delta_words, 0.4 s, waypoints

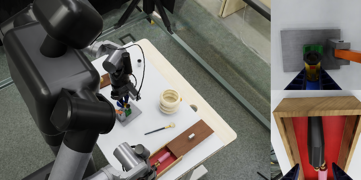R 59 1305 471, 22 96 18, -62 0 79, 48. L -51 1292 798, 15 95 -26, -74 -7 -67, 20. Camera 1369, 0 83 56, 100 0 0

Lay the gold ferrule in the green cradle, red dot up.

R right 0 tipaway 0 close 1 L right 1 down 12 near 3 tipaway 0 close 2
